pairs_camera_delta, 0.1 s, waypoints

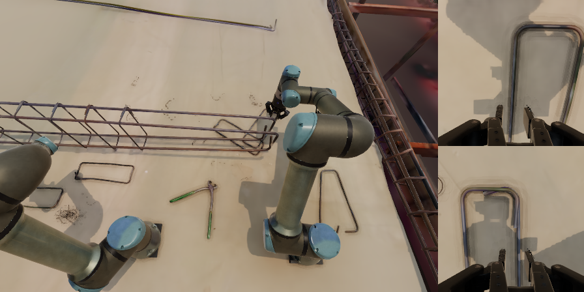R 307 -155 1217, -6 57 82, 82 49 -29, 28. L -885 182 1021, -15 49 86, -2 86 -50, 30. Camera 1030, 1 -50 -86

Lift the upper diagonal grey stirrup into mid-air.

R: position x=+14 y=+10 z=+12 rotation rx=-0.1 ry=-1.7 rz=-1.9 grip=+1 | L: position x=+0 y=+0 z=-1 rotation rx=+0.1 ry=-0.1 rz=+0.1
